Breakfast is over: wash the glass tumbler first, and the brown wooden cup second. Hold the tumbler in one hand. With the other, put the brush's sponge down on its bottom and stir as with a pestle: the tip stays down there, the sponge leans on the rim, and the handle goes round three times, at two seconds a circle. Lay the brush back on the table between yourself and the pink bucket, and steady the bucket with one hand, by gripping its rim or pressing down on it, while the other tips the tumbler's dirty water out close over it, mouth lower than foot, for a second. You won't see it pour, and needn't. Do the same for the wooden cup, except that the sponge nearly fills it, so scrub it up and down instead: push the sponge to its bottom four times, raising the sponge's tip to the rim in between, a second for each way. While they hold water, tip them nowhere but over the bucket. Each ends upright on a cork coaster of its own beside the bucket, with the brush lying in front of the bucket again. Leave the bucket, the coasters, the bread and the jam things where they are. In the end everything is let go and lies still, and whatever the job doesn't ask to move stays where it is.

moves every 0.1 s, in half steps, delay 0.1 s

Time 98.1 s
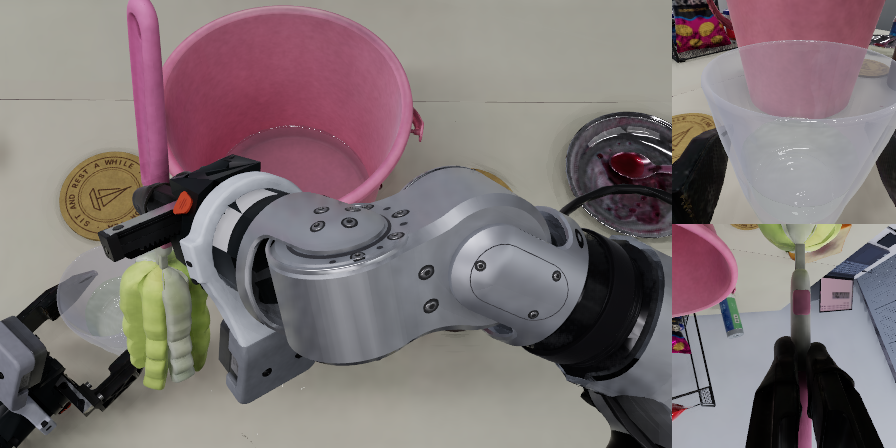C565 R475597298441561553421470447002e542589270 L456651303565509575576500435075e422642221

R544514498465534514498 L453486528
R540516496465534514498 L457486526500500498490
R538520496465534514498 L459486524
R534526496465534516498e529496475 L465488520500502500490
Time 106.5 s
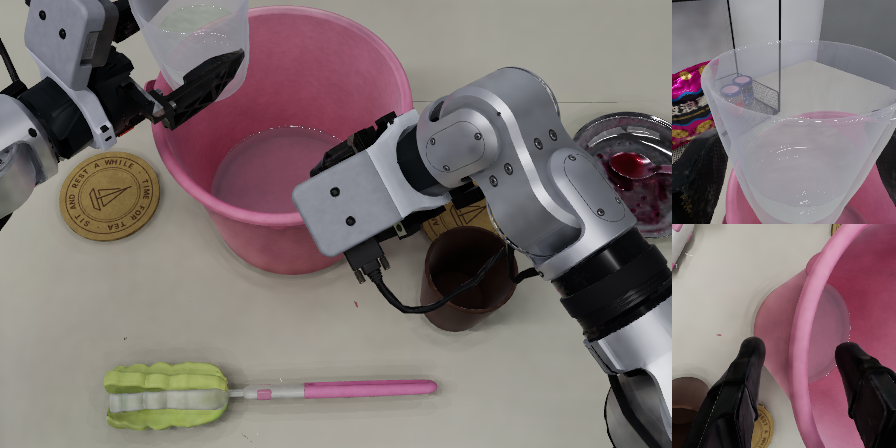C565 R500631313448584514453458578039e548601267 L478608339570511571571498430075e427620269

R500504498 L511486511
L506484508
L506484504
L506482502
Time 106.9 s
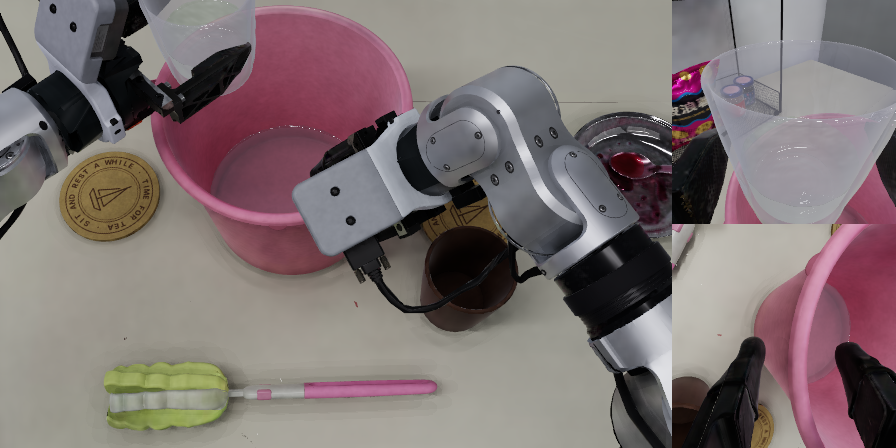C565 R500631313448584513453459578039e548600267 L479608341569511571572498430075e428620270

L506482502
L506482502
L504486502
L502492502
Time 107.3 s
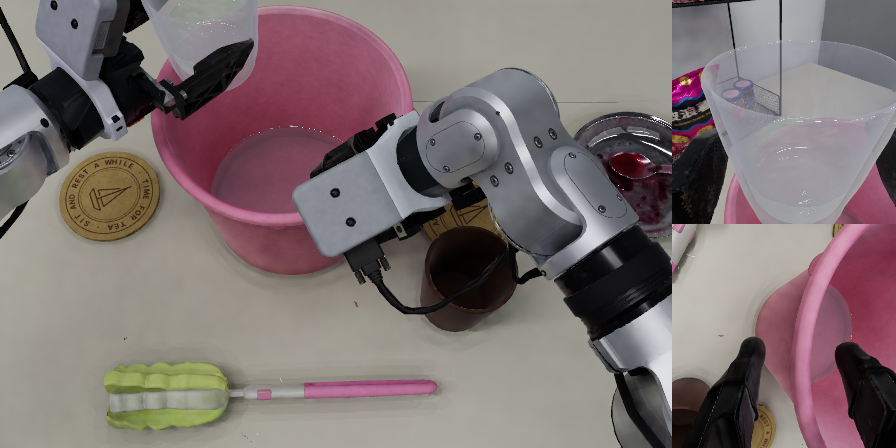C565 R500631313448584513453459578039e548600267 L479607341570510571571499430075e428620271

L502496502
hold
hold
hold
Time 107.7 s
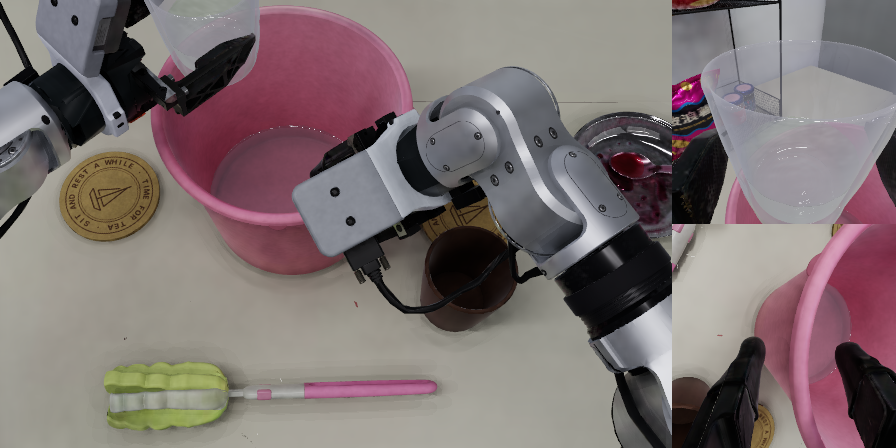C565 R500631313448584513453459578039e548600267 L480606341570509571572500430075e428619271

hold
R500500500500500500460 L500500500513500513490
R500500500500500500460 L500500500525502529490
R500500500500500500474 L500500498547506550490
R500500500500500500487 L500498498561508563490
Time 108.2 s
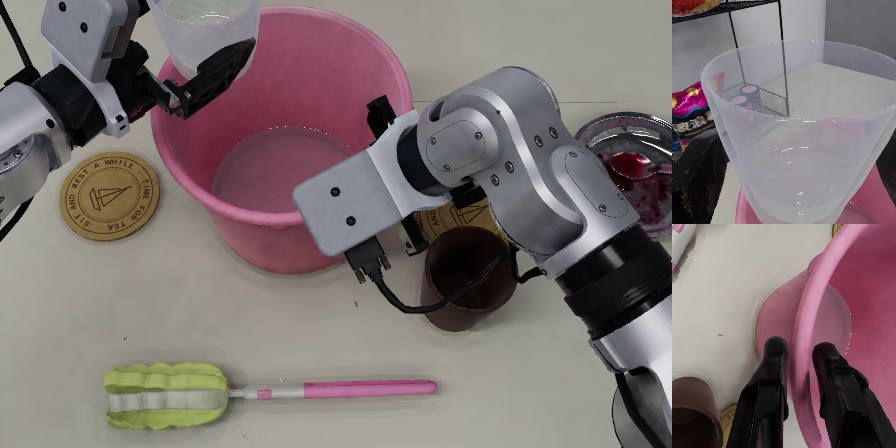C565 R500631313448584513453459578013e548600267 L480606341569510572570513430075e428619271

R500500500500500500487 L500498498574510576490
R500500500500500500487 L502498498580510584490
L502498500587510590490
L498502502589510590490
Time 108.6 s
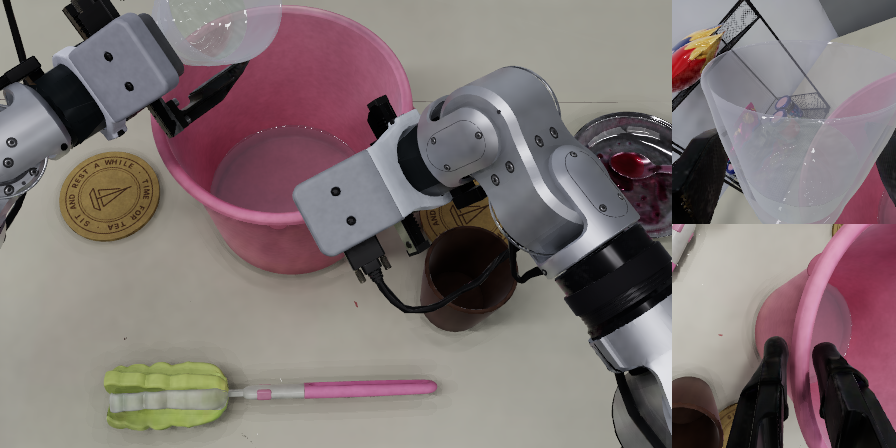C565 R500631313448584513453459578013e548600267 L480606341570509571547568444075e424616270

L496504502589510592490
Re500488500 L492502504589508590490
Re500486500 L490500506584506584490
L490500506580506578490
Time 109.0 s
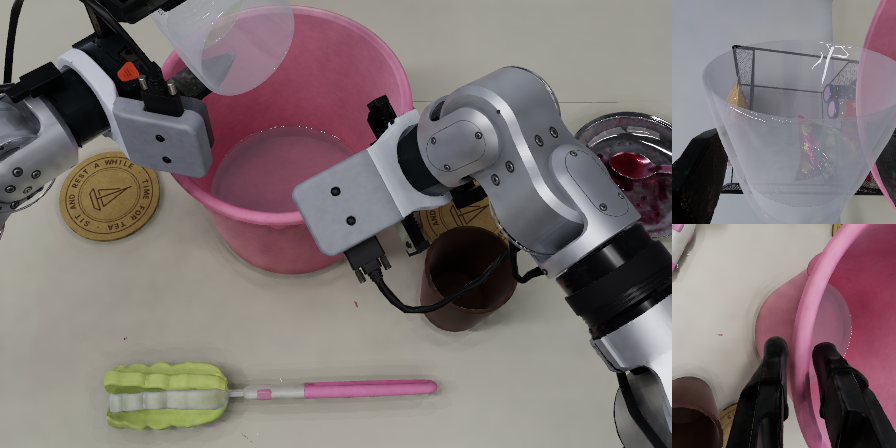C565 R500631313448584513453459578013e548599267 L481606340571510569496599489075e422612270

L486500509563502561490
L487496511552500547490
L485492513531498524490
L485486513518496509490
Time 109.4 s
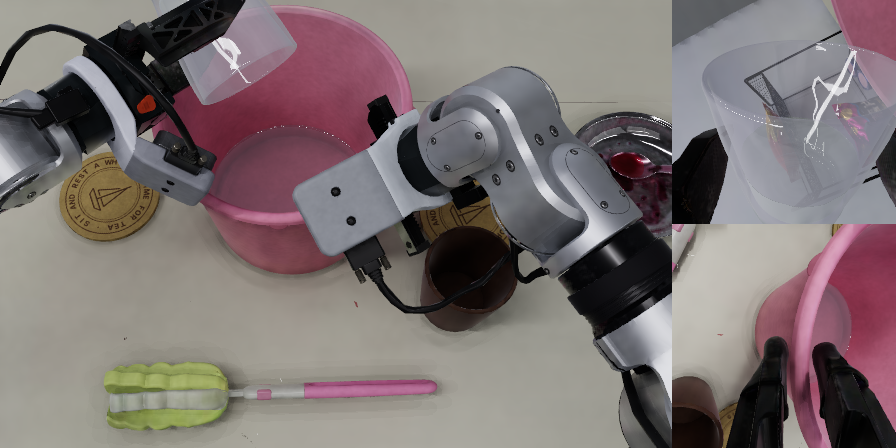C565 R500631313448584513453459578013e548599267 L482608339572513568460588525075e421608270

L483484513508494498490
L483482513506492494490
L483482513506492492490
L483480513506492492490
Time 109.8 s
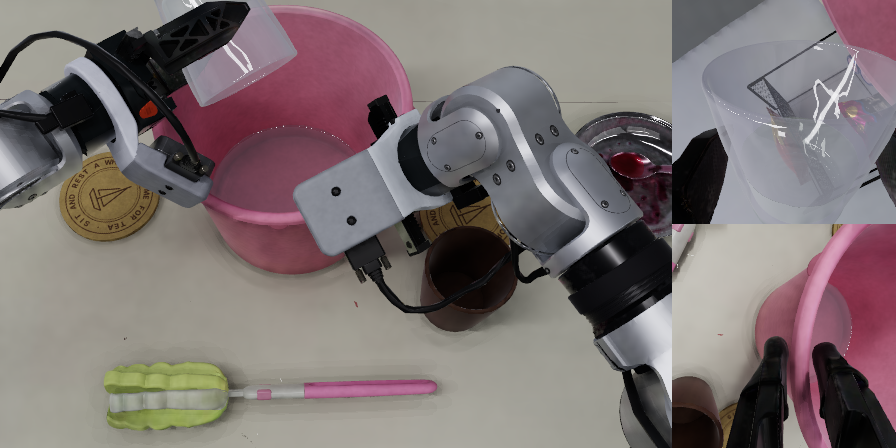C565 R500631313448584513453459578013e548598267 L482609339572513568457586528075e421608270

L487484511504492494490
L490490508502494496490
L494494504
hold
